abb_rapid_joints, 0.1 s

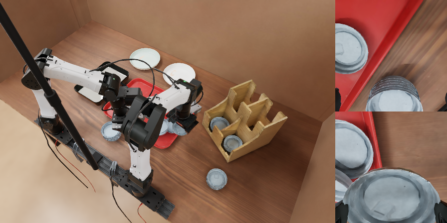R joints 1 99 72 -65 0 8, 303 -247 108, -2 0 -100, -13 -99 0, 79. L joints -58 103 76 -61 -1 0, 183 -31 107, 4 -4 -100, -84 -54 -1, 95. Camera -165 -501 965, 48 33 -81, 57 -82 0
T_ROB_R: MoveAbsJ [0.7,98.8,72.4,-64.6,0.1,7.9], vmax, fine, tool0;
T_ROB_R: g_MoveTo 79.3;
T_ROB_L: MoveAbsJ [-57.7,102.6,76.3,-61.0,-0.6,0.3], vmax, fine, tool0;
T_ROB_L: g_MoveTo 94.8;

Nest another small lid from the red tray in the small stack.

T_ROB_R: MoveAbsJ [-15.3,90.3,66.7,-64.1,1.7,6.0], vmax, fine, tool0;
T_ROB_R: g_MoveTo 75.8;
T_ROB_L: MoveAbsJ [-56.4,115.4,96.3,-66.7,-1.7,-0.7], vmax, fine, tool0;
T_ROB_L: g_MoveTo 95.4;
